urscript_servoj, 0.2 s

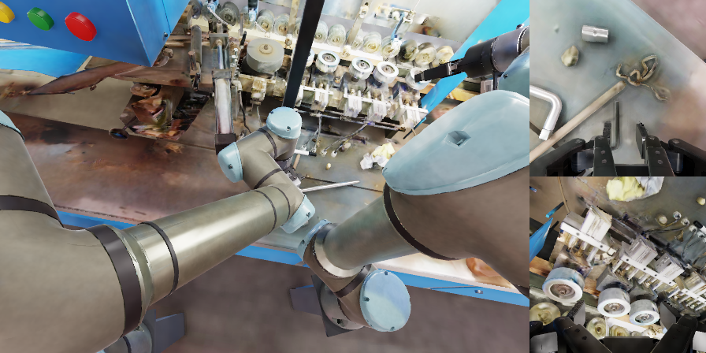R joints 32 -91 100 -114 -57 -66, 521 -606 342, 57 13 -81, -23 97 0, 87. L joints 27 -68 105 -128 -95 -82, 356 -153 65, -8 -2 -100, -34 94 0, 32. Camera 70 1 768, 42 -18 -89, -19 -98 10
servoj([0.5585, -1.5803, 1.7500, -1.9867, -0.9883, -1.1516]) # right
rq_move(1) # right
servoj([0.4668, -1.1812, 1.8353, -2.2268, -1.6552, -1.4353]) # left
rq_move(163) # left

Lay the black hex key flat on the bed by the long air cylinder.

servoj([0.4660, -1.1488, 1.8269, -2.2505, -1.6547, -1.4355]) # left
rq_move(162) # left
